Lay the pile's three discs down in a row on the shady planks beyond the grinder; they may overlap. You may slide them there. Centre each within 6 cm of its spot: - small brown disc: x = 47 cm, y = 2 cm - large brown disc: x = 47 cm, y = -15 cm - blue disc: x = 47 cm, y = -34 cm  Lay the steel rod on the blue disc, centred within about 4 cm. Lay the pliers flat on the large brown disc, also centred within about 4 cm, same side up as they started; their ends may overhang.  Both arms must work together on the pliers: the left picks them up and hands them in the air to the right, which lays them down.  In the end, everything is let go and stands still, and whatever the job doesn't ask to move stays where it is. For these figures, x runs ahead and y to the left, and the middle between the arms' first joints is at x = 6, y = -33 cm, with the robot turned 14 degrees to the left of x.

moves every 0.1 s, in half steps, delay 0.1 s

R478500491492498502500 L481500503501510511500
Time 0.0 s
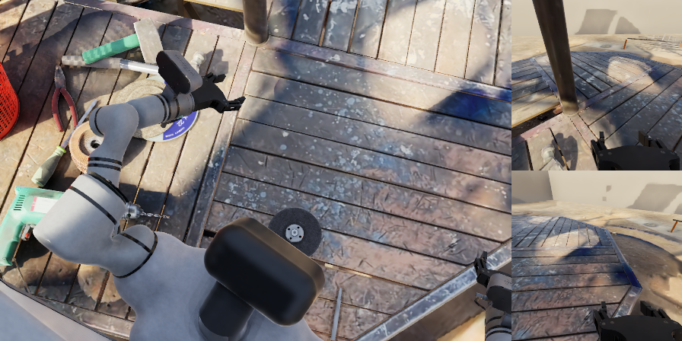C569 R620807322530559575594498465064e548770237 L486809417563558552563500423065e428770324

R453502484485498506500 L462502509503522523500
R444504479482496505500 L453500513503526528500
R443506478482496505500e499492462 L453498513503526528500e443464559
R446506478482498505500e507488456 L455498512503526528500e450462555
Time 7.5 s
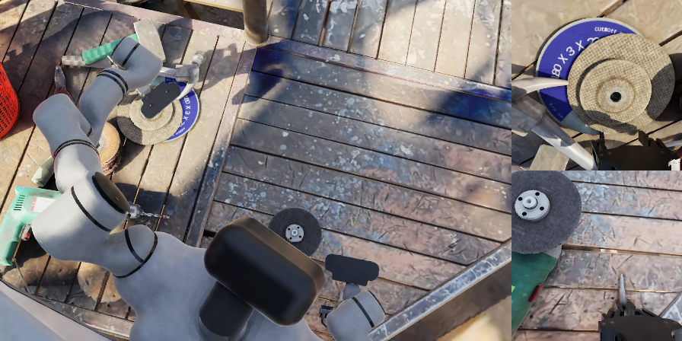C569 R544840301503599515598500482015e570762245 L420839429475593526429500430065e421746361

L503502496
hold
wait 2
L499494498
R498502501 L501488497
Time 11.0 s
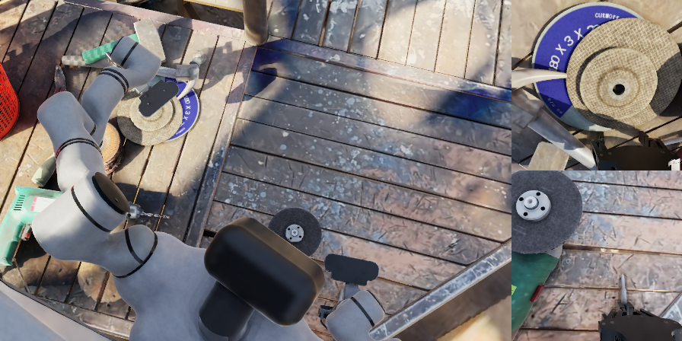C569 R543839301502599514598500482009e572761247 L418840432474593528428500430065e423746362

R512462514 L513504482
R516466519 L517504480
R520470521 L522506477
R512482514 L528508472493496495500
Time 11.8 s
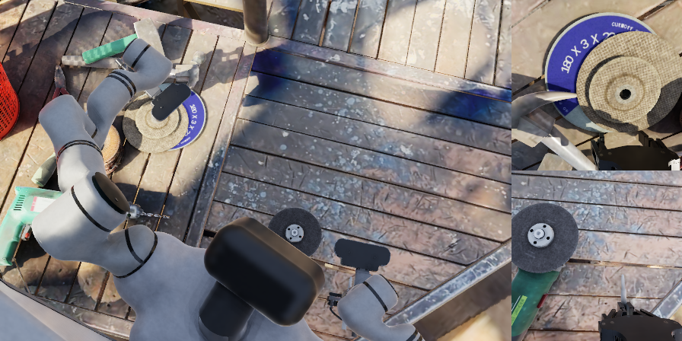C569 R547830305502599515598500482009e576758252 L426839425475594522433500425065e424747362

L557508462487482484500
L559508462487482484500
L559508462487482484500
L562508463489482483500
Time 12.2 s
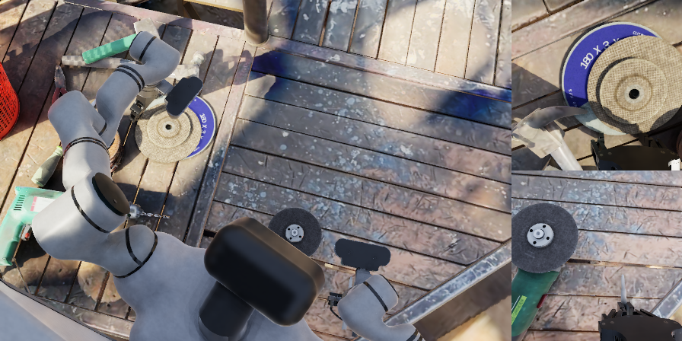C569 R547830305503599515598500482009e576758252 L435840420482598512444500417065e428747364

L557506466489484483500
L555504471489482483500
L559504474491482482500
L541502483494490489500
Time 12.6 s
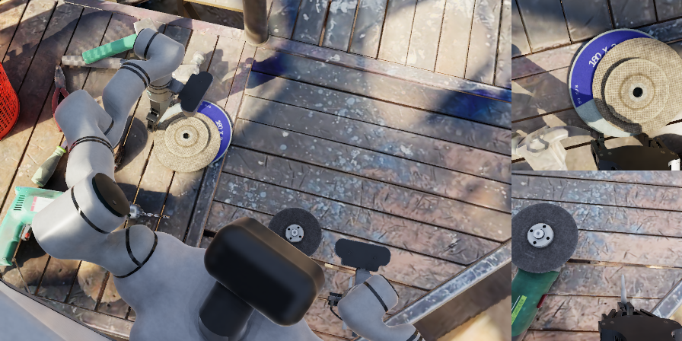C569 R547830305503599515598500482009e576758252 L444840414491600504456500410065e431747364

L536502486495492491500
L539502484496488488500
L544502484496490488500
L526502489496496493500
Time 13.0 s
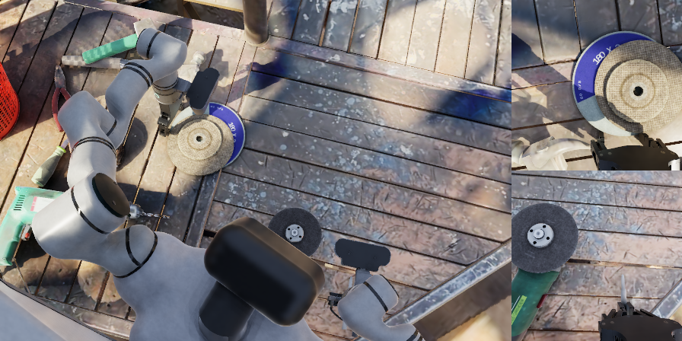C569 R547830305503599515598500482009e576758252 L450841412497600501464500407065e432748364

L522502491
L524502490
L527500491
L525500492
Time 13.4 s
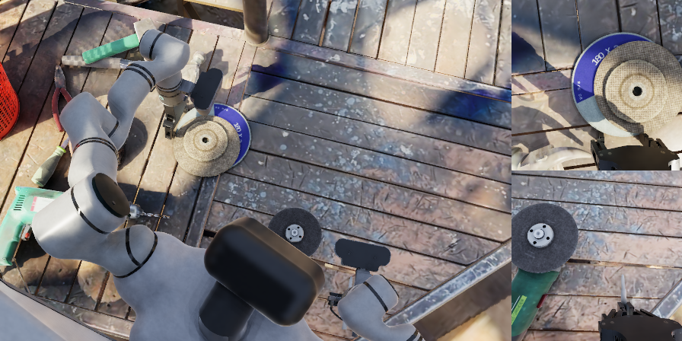C569 R547830305503599515598500482009e576758252 L453841410499600500465500406065e433748364

L523500493499500498500
L523500493
L521500493
L515500494
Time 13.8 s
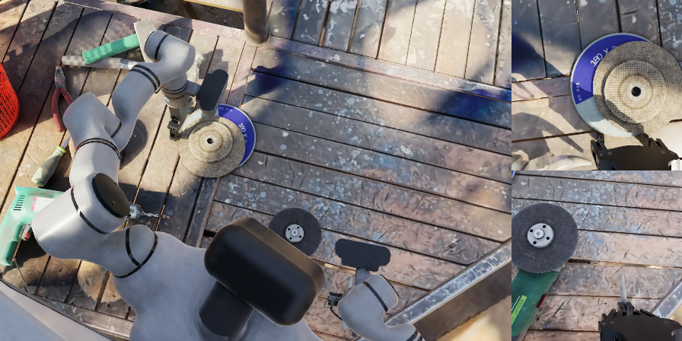C569 R547830305503599515598500482009e576758252 L456841409499600500466500406065e434748364

L512500496
L510502497
L507502496
L509502495
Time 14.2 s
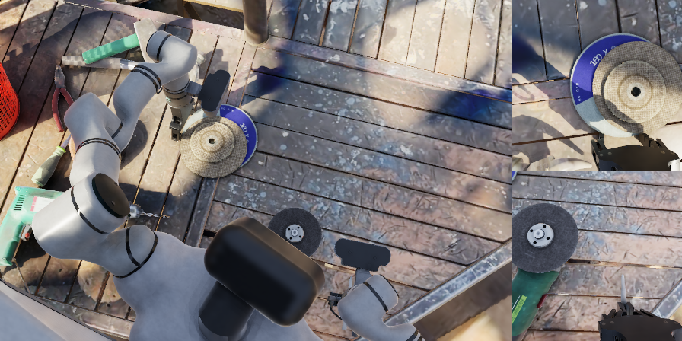C569 R547830305503599515598500482009e576758252 L457841409499600500465500406065e434749364

L510500497
L508500498
L507502496
L507502496
L507502496
L507502496
L507500496
L507500496
L505500497
L505500497
L505500497
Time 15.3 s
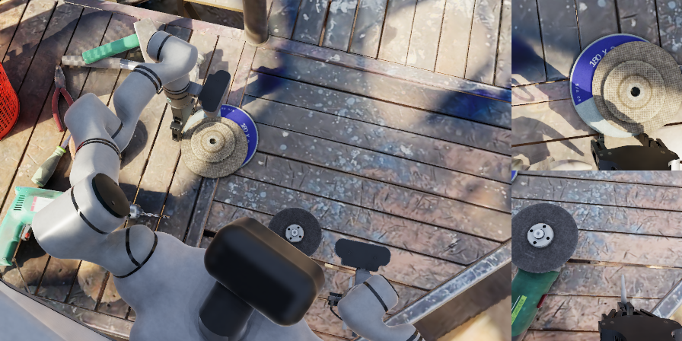C569 R547830305503599515598500482009e576758252 L457841409499600500465500406065e434749364

hold
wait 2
L511498494
L518498491
L532498488500504500500
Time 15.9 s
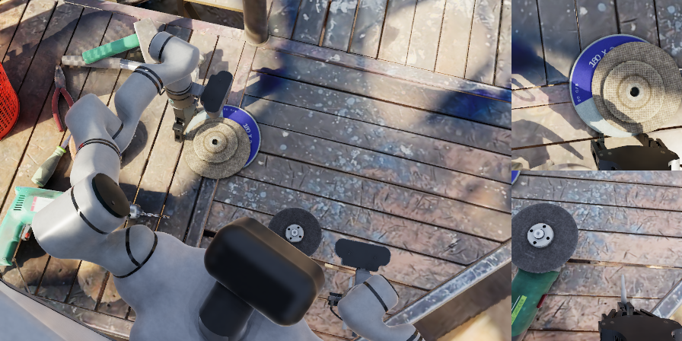C569 R547830305503599515598500482009e576758252 L459841408500600500465500406065e435749363

L544500489500508500500
L558500486499508498500
L559500488500506500500
L559500488501506502500
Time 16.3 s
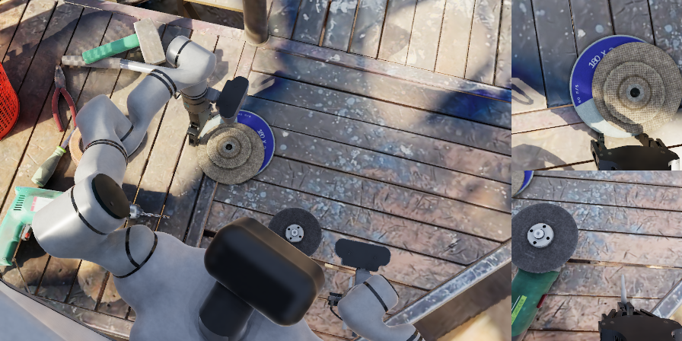C569 R547830305503599515598500482009e576758252 L469840406501600499462500408065e439750363

L561500487500508500500
L560498485500508500500
L560498485
L561500482500506500500
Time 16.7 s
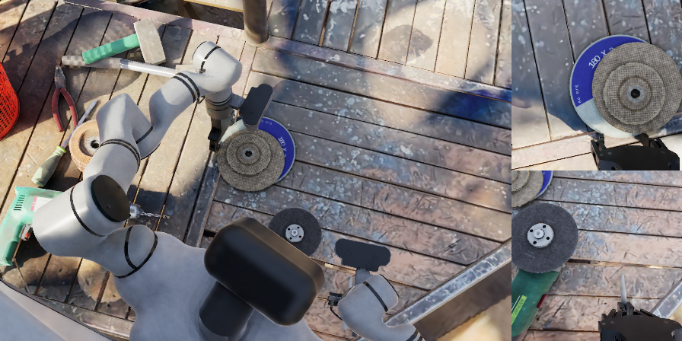C569 R547830305503599515598500482009e576758252 L481841402500600499458499409065e448749363

L559500483500506500500
L559500479
L559498479502504499500
L560500476
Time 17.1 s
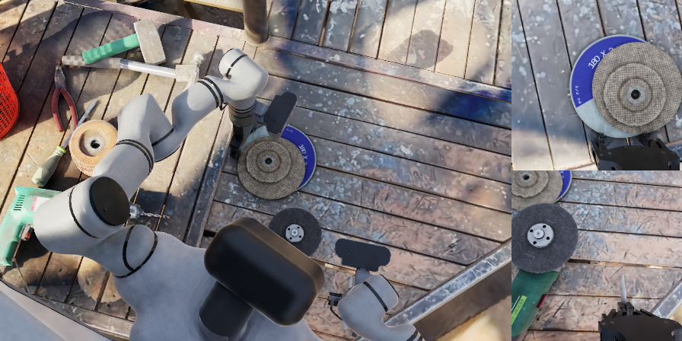C569 R547830305503599515598500482009e576758252 L493841398501600499456499410065e457748362

L557500475
L554498474
L555500471499502498500
L556500469
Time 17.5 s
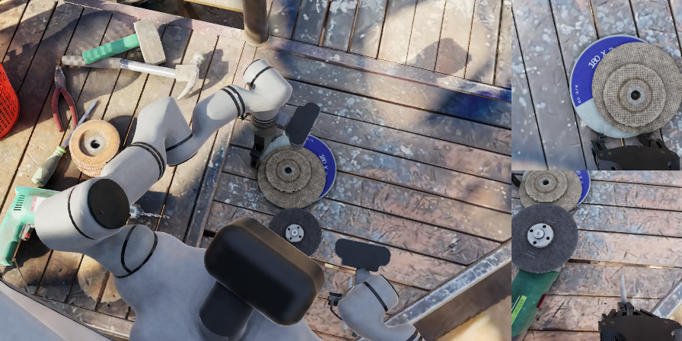C569 R547830305503599515598500482009e576758252 L505841392501600499455499411065e465747360

L555498467
L557498462500500496500
L553500463499498494500
L547500464497498495500
